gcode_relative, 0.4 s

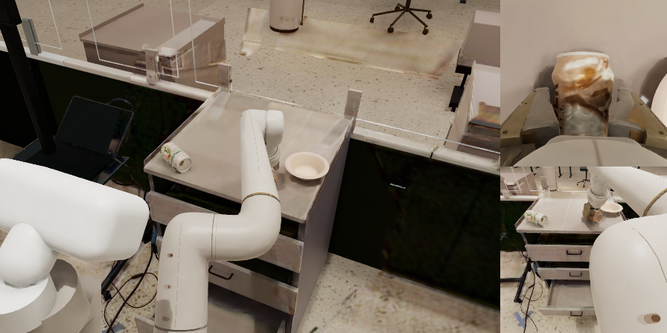R 801 -65 796, 38 12 -92, 62 -77 16, 69. Camera -232 -425 1678, 73 29 -62, 38 -93 2

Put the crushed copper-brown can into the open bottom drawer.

G91 G1 X0.2 Y0.7 Z0.8 A0.2 B0.1 C0.0 S43.2
